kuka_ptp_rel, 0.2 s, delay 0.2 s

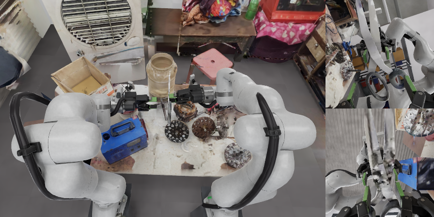R joints 11 3 -7 -135 86 88 -57, 436 -3 351, -14 99 -3, 17 -1 -99, 51. L joints -9 -8 14 -151 -89 90 65, 404 66 349, 6 -100 1, -18 0 98, 85. Camera -173 37 1170, 55 0 -83, 3 -100 2

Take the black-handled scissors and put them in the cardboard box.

R: PTP_REL {A1 -0.14, A2 -0.01, A3 0.14, A4 0.00, A5 -0.01, A6 0.01, A7 0.01}
R: GRIP(10.6)
L: PTP_REL {A1 -0.14, A2 0.13, A3 -0.15, A4 0.03, A5 -0.24, A6 0.22, A7 -0.09}
L: GRIP(85.5)
